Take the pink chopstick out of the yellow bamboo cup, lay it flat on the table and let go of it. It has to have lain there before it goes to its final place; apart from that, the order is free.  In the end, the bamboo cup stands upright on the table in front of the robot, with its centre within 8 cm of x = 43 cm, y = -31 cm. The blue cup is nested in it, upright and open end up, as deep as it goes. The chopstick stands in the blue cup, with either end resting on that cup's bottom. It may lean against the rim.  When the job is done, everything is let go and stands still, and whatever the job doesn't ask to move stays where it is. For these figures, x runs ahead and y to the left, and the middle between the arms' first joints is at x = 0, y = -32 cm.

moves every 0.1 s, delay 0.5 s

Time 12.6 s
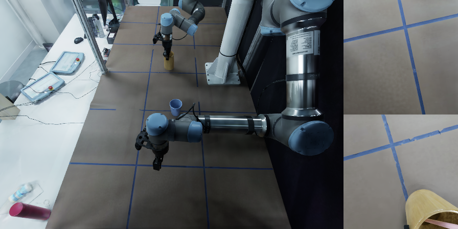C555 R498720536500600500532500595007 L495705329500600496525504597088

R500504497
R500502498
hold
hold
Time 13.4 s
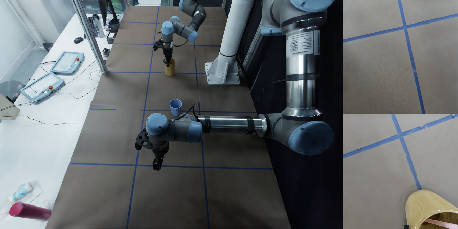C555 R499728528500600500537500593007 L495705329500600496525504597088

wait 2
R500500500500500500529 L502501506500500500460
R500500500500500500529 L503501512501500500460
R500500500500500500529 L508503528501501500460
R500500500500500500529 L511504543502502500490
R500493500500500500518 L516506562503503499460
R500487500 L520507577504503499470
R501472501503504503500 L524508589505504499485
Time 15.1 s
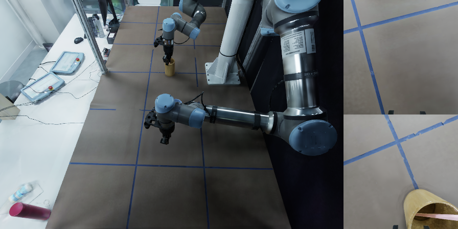C555 R500719528494600507545497589036 L503709364501600502530498596036

R510479507527533527500 L527509598505504499500
R509483506523529523500 L523507584505503499500
R507485505520524520500 L520506572504503499500
R506489504514517515500 L514504552503502499500
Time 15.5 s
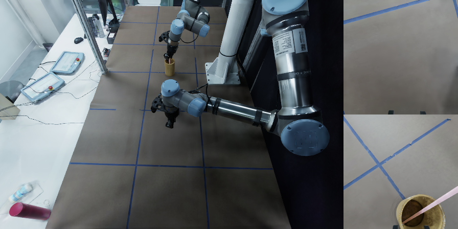C555 R501712530481594527566492575036 L509711386503600505533494594036

R504492503510512510500 L510502537
R502495502506507506500 L506501523
R501497501503504503500 L503500513
R501499501502502502500 L502500507
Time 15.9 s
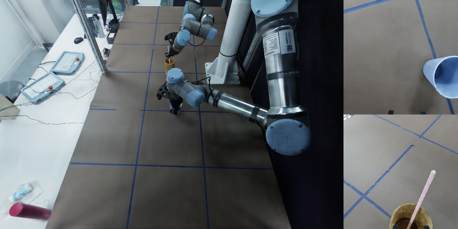C555 R503707532473580553586495551036 L515713409504600509536490593036

L501500504
L500500502
hold
hold
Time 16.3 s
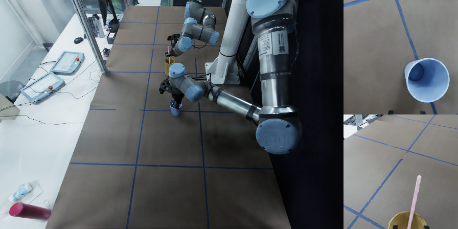C555 R504705532472572564591499541036 L518714419505599511537488592036

hold
hold
hold
R499500504499503499500 L495502502
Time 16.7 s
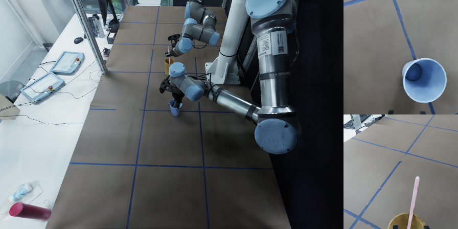C555 R505705533472570565592500539036 L518714420505599511537488592036

R497500508499505499500 L490505504
R495499519499512500500 L481513507
R491498529500517500500 L473520509
R490503540500521500500 L475529509
R489508547501523500500 L479537509
R490516546501518500500 L486538508
R492521543501513500500 L493538506
R494523536501507500500 L497533504
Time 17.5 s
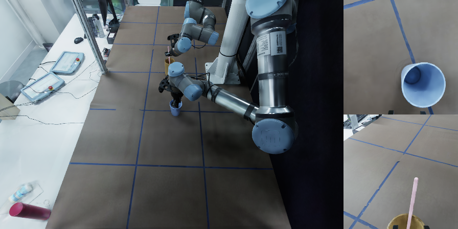C555 R504705534475571566593500536036 L516715421505599511537488592036

R495522529500504500500 L499528503
R496518522 L500521501
R497513516 L500516500
R498509511 L500510500
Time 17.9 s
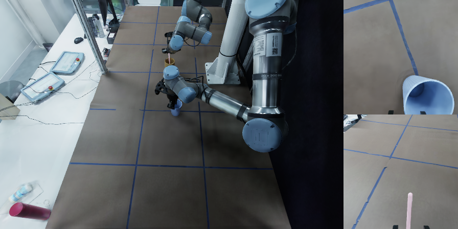C555 R502706543486571569598500520036 L510723424505599511537488592036

R499505507 L500507499
R499503505 L500504499
R499502503 L500503499
R499501502 L500502499
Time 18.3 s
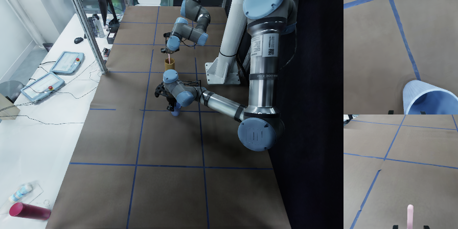C555 R501711550489571570599500516036 L510729425505599511537488592036

hold
hold
hold
hold
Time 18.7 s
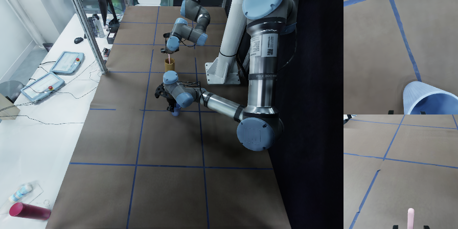C555 R500713552489571570599500515036 L510731425505599511537488592036

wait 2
R500500500500500500464 L500499500500500500464
R500499499500500500464 L500499500500500500464
R500499499500500500464 L501499500500500500464
hold
R500499499500500500477 L500499500500500500472
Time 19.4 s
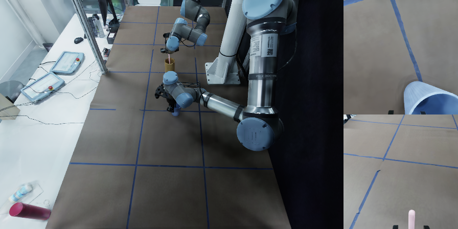C555 R500713553490571570599500515036 L510732425505599511537488592036

R500499499500500500492 L500500500500500500486
R500494501500500500493 L500495499500500500495
R500489504499500500493 L500489500500500500495
R499475509498500500493 L500474502500501500495
